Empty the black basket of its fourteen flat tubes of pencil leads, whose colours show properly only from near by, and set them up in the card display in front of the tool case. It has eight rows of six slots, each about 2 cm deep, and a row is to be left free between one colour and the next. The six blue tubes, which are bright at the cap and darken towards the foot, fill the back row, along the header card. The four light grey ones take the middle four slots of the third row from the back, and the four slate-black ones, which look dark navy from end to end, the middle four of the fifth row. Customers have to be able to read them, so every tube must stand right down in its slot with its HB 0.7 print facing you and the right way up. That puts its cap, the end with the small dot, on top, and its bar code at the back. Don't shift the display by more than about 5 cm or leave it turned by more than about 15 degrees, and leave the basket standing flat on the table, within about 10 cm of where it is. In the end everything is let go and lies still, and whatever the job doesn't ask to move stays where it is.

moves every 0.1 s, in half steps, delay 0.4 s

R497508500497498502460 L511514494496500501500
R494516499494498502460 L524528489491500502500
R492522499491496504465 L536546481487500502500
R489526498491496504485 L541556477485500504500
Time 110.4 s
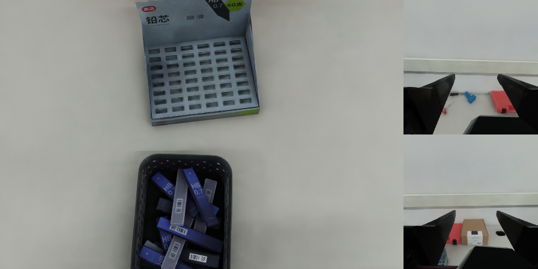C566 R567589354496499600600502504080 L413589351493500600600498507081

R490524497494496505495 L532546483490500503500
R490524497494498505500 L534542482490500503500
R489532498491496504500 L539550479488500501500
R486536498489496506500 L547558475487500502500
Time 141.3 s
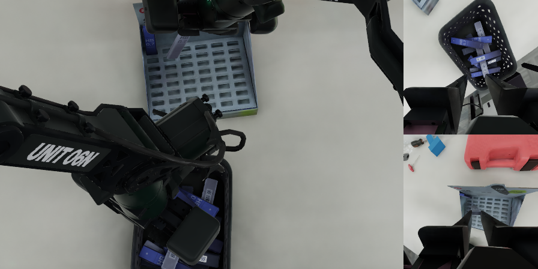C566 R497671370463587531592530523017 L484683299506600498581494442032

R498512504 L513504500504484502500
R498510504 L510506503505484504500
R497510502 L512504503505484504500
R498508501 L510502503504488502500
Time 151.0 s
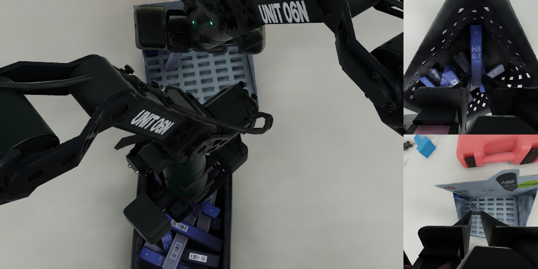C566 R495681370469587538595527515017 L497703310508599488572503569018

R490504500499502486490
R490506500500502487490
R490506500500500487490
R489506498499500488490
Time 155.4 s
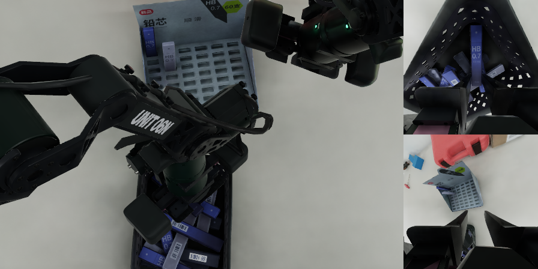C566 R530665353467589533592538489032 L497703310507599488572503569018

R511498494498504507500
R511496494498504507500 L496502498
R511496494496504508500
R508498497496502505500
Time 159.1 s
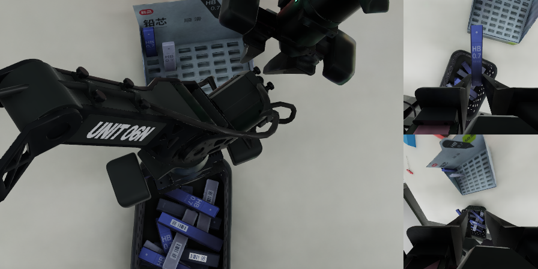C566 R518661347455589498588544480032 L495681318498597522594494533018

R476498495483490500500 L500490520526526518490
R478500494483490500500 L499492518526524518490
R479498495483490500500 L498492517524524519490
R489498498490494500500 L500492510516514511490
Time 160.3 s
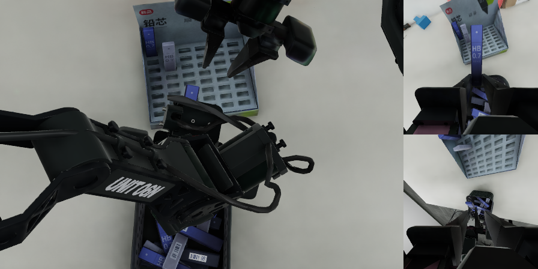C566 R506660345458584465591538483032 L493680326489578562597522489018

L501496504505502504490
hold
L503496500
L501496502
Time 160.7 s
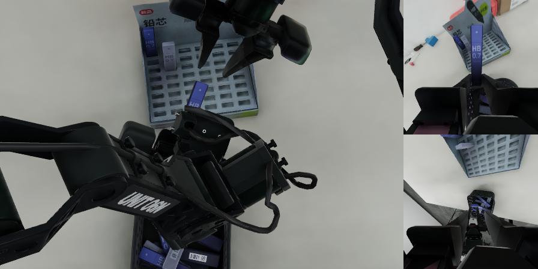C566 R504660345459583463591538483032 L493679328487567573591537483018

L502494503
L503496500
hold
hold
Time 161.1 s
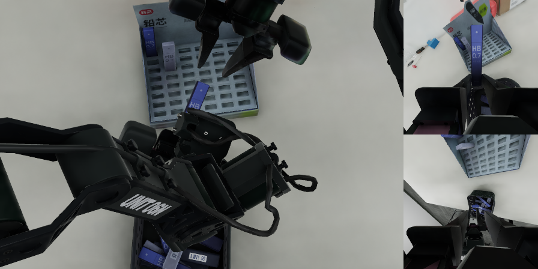C566 R504660345459583464591538484032 L493679328486565574590540482018

hold
R496510498501500502500
R490522493501500504500
R486526488
R484524489
R488522491501498502500
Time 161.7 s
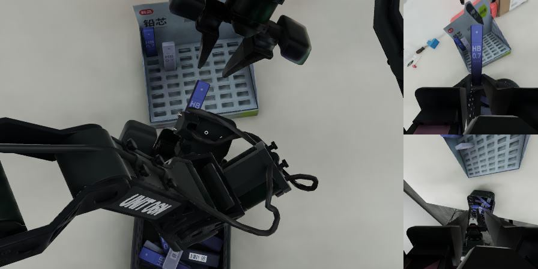C566 R504661345459583464591538484032 L493679329486565575590540482018

R491516492
R494508495501500502467
R498506497500500500467
R499502498500500500480 L500500500500502500516
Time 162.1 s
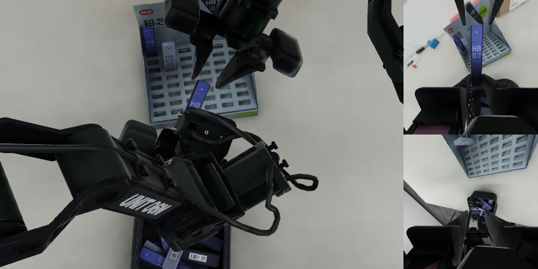C566 R502665343457583464590540484032 L493679329486565575590540482018

R499500498500500500483 L498500501500500500516
R499500498500500500483 L500498497500500500514
R500498500500500500483
L502490489
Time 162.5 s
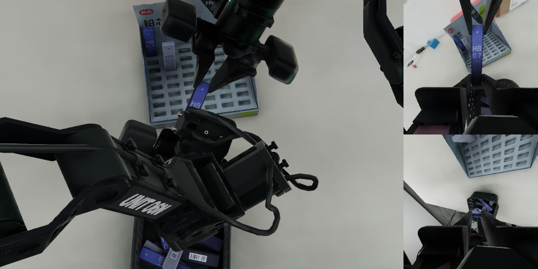C566 R501667342457583464590540484017 L493679329486565575590540482018

L502482479
R498496517510500500490 L502484469490510510500
R497494532520500500490 L501488467480518520500
R495488551530502500490 L499498466473524525500
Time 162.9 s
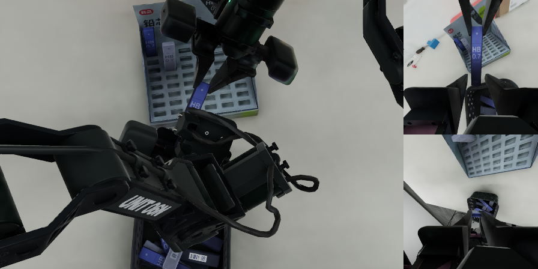C566 R501668342457583464590540484017 L493678328486565575590539482032

R494486559536502498490 L502502469474522522500
R496484562538502497490 L500508470474524522500
R495486561536502495490 L500512470475526521500
R496486558536502495490 L500514473475526521500
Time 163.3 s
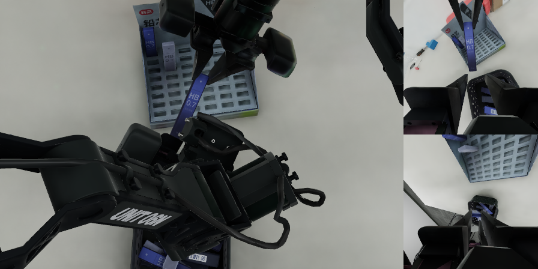C566 R501667346457586472590541488017 L494675322486570570585545472032

R497486557535500494490 L501512474474526519500
R497488552535500494490 L501512474476528518500
R497486552535502494490 L498514477476528518500
R495488551537502493490 L499514478475528516500
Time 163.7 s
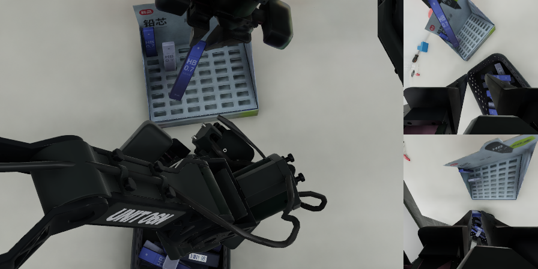C566 R500664357458590492591542496017 L494677317486579560573549453032

R496488548536502491490 L500514480474530515500
R495502544536502491490 L498514481475530513500
R491518534534502489490 L500514480474530512500
R489530523524502492490 L500514480476532511500
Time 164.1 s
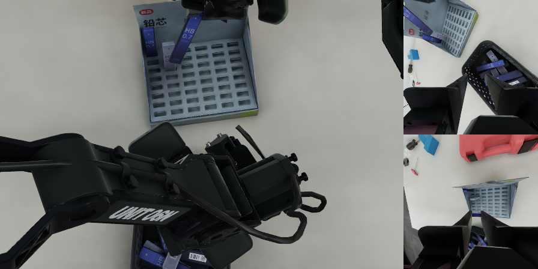C566 R499662368462591515592538505017 L494679312486586549556547432032

R490534513512500496490 L500512483474532509500
R492538506 L499512486474532509500
R491538504 L501512484476532508500
R491534502 L499512486476532505500
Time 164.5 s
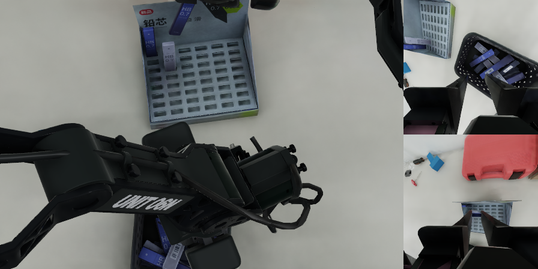C566 R497662377468586539595529513017 L494682307486593533534536413032

R491530502 L499512486474534505500
R495518504 L500506493485520504500
R496518501 L501506494487520502500
R496518501 L500508493484522502500
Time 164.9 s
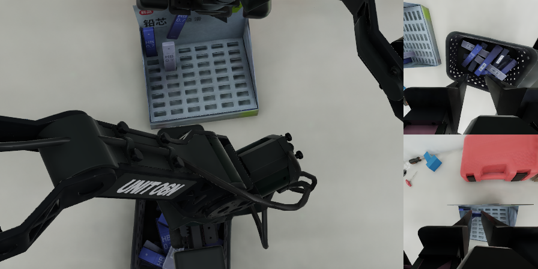C566 R496669379469585542595527515017 L494684304486597520512522403032

R496516501 L499508496484520502500
R497514502 L499506496486518501500
R498512501 L500506497484520499500
R497510502 L501506494484522499500
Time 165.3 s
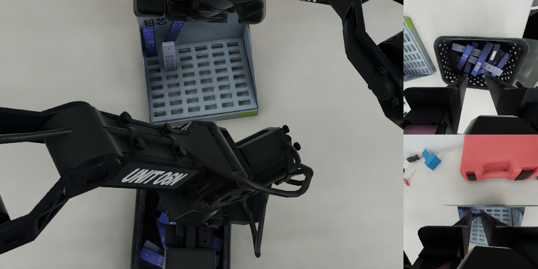C566 R494673379469585542595527515017 L494685302487598512499512401032

R500510500 L499504496490514500500
R497508500 L500506497489514498500
R498512501 L500508497486518498500
R497512500 L500508497486518498500
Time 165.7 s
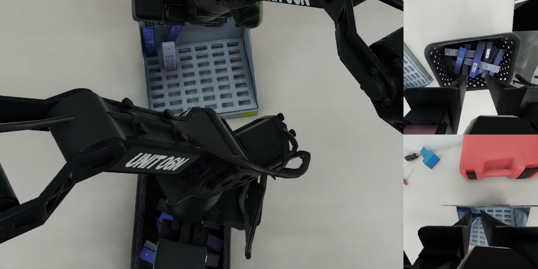C566 R494676379469585542595527515017 L494687302487599502484500401032

R500506500 L499504498494510499500
hold
hold
hold
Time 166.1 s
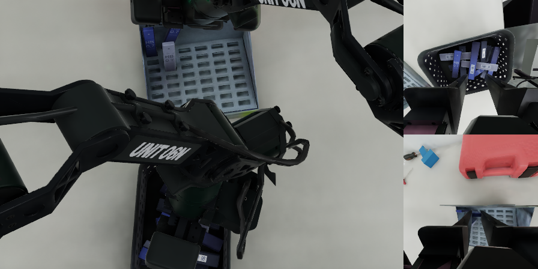C566 R493678379469585542595527515017 L494688301488599494471491405032

hold
hold
hold
hold
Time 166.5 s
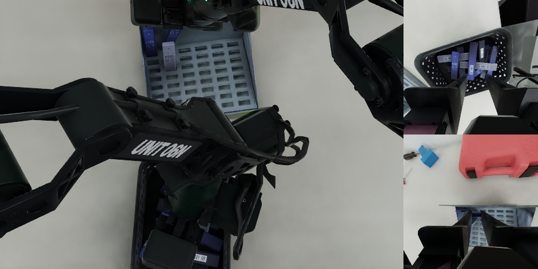C566 R493678379469585542595527515017 L493688300488599493468489406032

R500504497502500499490 L504502499
R499506496503498498490 L509506498
R502510496 L513512498497504500500
R499506498 L516514498
R499506498 L520516497499506498500
R499508498 L519518496500506500500
R499508498 L515520496500508500500
R498506501 L510524497499506498500
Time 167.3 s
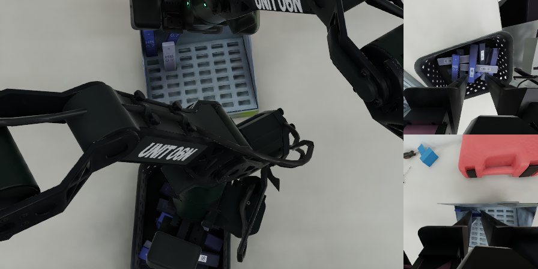C566 R493679379470585543595526516017 L495690300488599492467489406032

R498504501 L506524501
R500504503 L503524500
R501504502 L500522500
R502502503 L500520500
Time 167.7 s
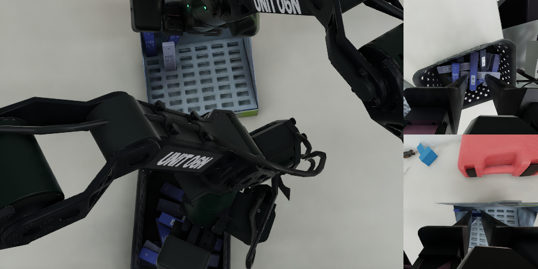C566 R493680379469585543595526516017 L498694299488599492463488408032

R504502502 L500518500
R506502501 L500516500
R507502500 L500514500
R507502500 L499512498
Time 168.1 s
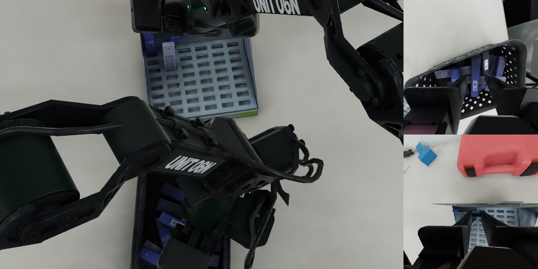C566 R493681379470585543595526516017 L499698299488599492462488408032

R500502500501500494490 L500510500
R494506499499500488490 L499508498
R488504501499500486490 L499504498500500500468
R487504500499502486490 L500502500500500500468
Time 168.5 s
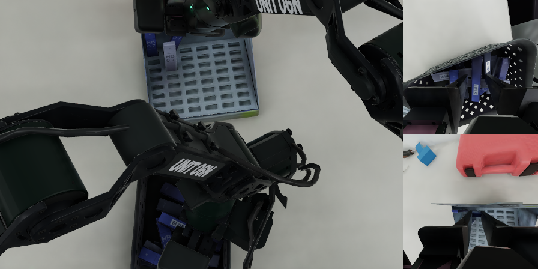C566 R494682379469585543595526516017 L499701299488599492462488408032

R488502501500502487490 L502502499500500500480
R489504498499500488490 L502500499500502500483
R490502500500500490490 L500500500500502500483
R493500500 L500500500498500501483
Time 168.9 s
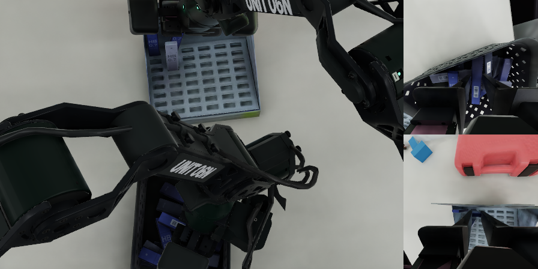C566 R493682379476587542597519515017 L498702299488599492462488408019

hold
hold
hold
hold
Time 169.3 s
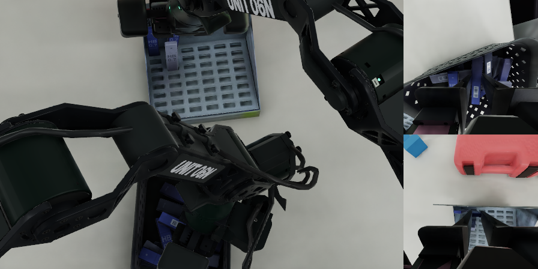C566 R491683379483589542598512515017 L498702299488599492461488408018

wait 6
R490504503498500487490
R474508502497500475490
R477508502498500481490
R488508504500500493490
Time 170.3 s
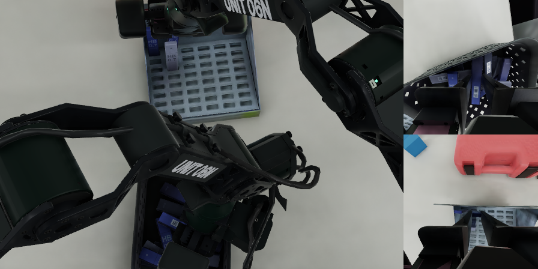C566 R491683379483589543598511515017 L499702299488599492461488409018

R498510504
R500506503
R500502500501500502514
R500500500501500502507
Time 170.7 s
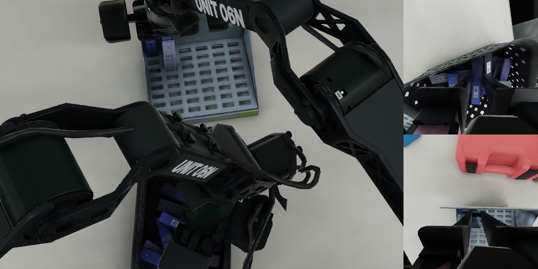C566 R487684379493591541599500516017 L499702299488599492461488409018

R500500500500500500505
R500498500
R500488500
R502482496
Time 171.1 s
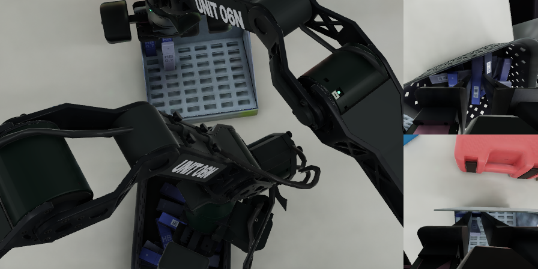C566 R488686380493591541599501515022 L499702299488599492461488409018

R507462490500502503500
R517454482498504507500
R534454472498506511509
R551458467497508512509
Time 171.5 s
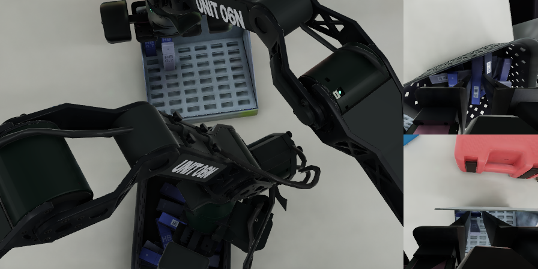C566 R488685379493591541599501515024 L499702299488599492461488409018

R560466463497508512506
R561474465497506512500
R539488479499504508500
R535490479496504508500
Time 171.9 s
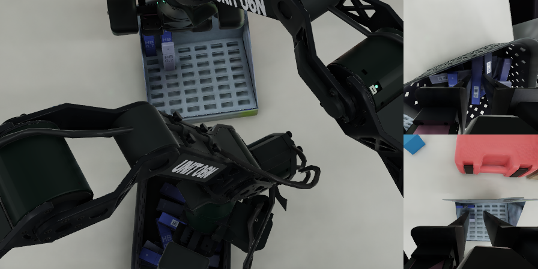C566 R492676375489591540599506512029 L499702299488599492461488409018

R546488471496506511500
R557486470497508512500
R556490468495506514500
R553490471494506512500
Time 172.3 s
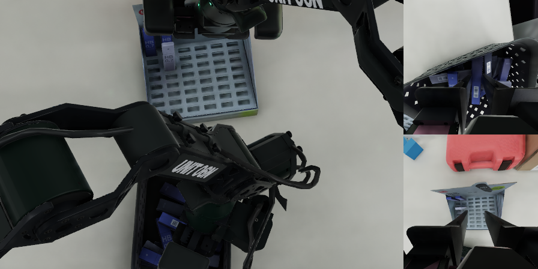C566 R502672370485591539599513508032 L499702299488599492461488409018

R550488473495506514500
R545488474497506512500
R544488475497506512500
R541490477494508512500
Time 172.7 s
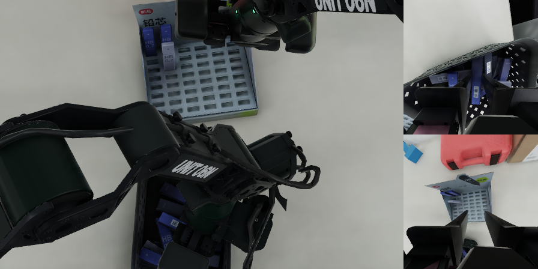C566 R513669364479590537598522502032 L499702299488599492461488409018

R538492477494506512500
R536490481494506512500
R535492479494506512500
R532492483494508512500
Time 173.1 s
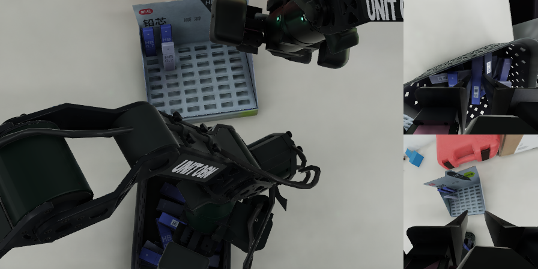C566 R522667359473589536595530497032 L499702299488599492461488409018

R530494483494506512500
R518494491496504508500
R514496492496504508500
R513496490494504509500
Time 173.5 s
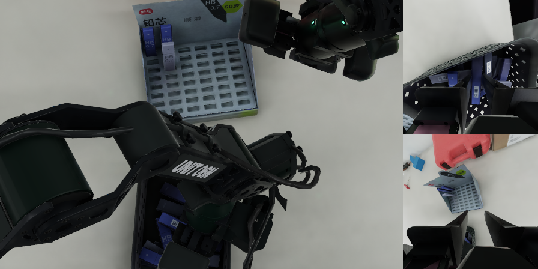C566 R529665355467588534592538491032 L499702299488599492461488409018

R514496492496504508500
R511496494498504507500
R508496494496504508500
R508496494496504508500
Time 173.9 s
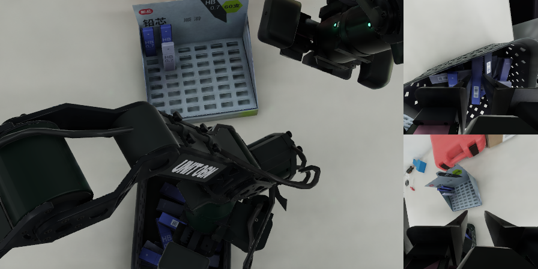C566 R533664353464587533590542487032 L499702299488599492461488409018

R506498495
R509498496497502502500
R508498494
R508496494498502504500
